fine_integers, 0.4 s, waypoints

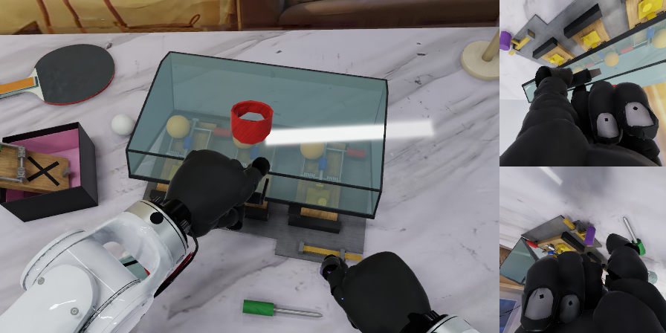R 308 -118 78, 18 18 -97, -96 -18 -21, 38, tips -61 -106 191, -50 -155 204, -50 -116 104, -25 -109 113, -14 -107 107. L 413 27 150, 20 -49 -85, 94 -16 31, 13, tips -15 124 206, -5 134 201, -23 116 122, -2 109 119, 11 106 111. Camera 158 -5 698, 47 4 -88, 2 -100 -4
30830,-11759,7810,-22350,18287,-404,3844,-6111,-10648,19146,-4963,-15535,20375,-4965,-11568,10371,-2534,-10851,11286,-1409,-10652,10745,41260,2654,15013,20445,15984,-2092,1316,-1470,12406,20560,-517,13430,20069,-2329,11619,12161,-241,10942,11923,1115,10611,11133

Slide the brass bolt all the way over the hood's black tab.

30828,-11753,7805,-22356,18283,-394,4245,-6108,-10650,19146,-4941,-15502,20363,-4976,-11580,10363,-2543,-10859,11271,-1409,-10652,10745,38613,3192,9645,20432,16091,-2138,0,-1483,12403,20563,-520,13441,20078,-2330,11620,12161,-244,10944,11920,1122,10605,11142
